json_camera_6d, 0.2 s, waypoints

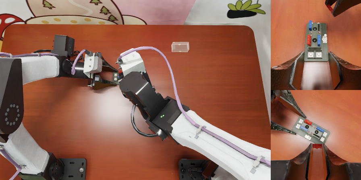R -7 -32 626, -32 -57 76, 89 -45 4, 18. L -77 -47 688, 97 8 23, -2 97 -26, 48. Camera 675, 0 -24 -97
{"right": {"position": [-0.007, -0.032, 0.626], "rotation": [-0.318, -0.691, -0.649, 0.892, -0.451, 0.043], "gripper": 0.018}, "left": {"position": [-0.077, -0.047, 0.688], "rotation": [0.239, -0.246, -0.939, -0.022, 0.966, -0.258], "gripper": 0.048}}

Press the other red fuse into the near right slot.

{"right": {"position": [-0.015, -0.054, 0.598], "rotation": [-0.100, -0.557, -0.824, 0.969, -0.242, 0.046], "gripper": 0.003}, "left": {"position": [-0.076, -0.045, 0.688], "rotation": [0.249, -0.241, -0.938, -0.027, 0.966, -0.255], "gripper": 0.038}}
